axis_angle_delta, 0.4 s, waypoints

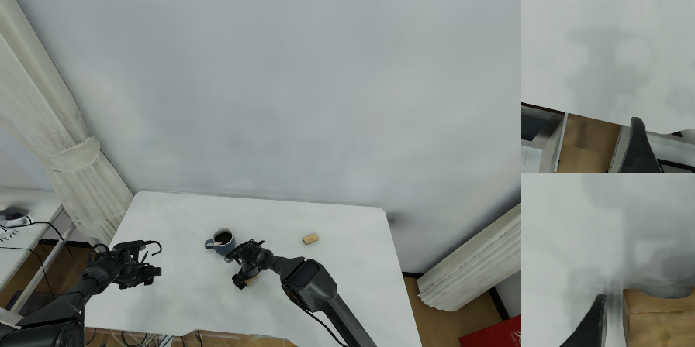R 334 48 18, 4 4 -100, 72 -69 0, 88. L 228 360 216, 18 5 -98, 23 -97 0, 44. Camera -54 -18 1036, 67 4 -74, 6 -100 0

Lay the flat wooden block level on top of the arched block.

right position: 0.7 -0.5 3.7; rotation: 0.66 -0.65 -0.39 0.8; gripper: 8.8
left gripper: 4.5
